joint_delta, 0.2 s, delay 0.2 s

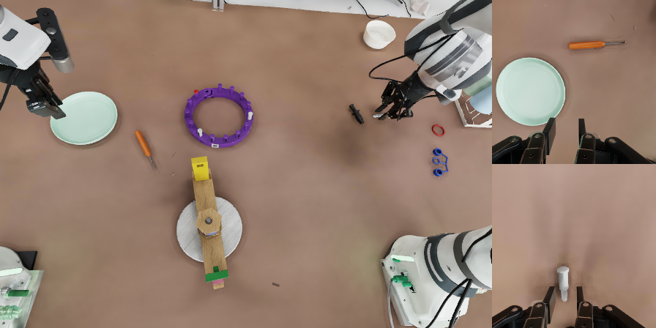R joints 42 26 -45 -136 51 142 37, 474 -548 23, -2 17 -99, -99 -14 0, 29. L joints -21 -25 -8 -155 -3 130 40, 334 353 209, 0 0 -100, -90 -43 0, 31. Camera -3 7 706, 38 -11 -92, -4 -99 10

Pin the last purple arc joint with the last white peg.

R493510510504503512497499 L500500500500500500500499
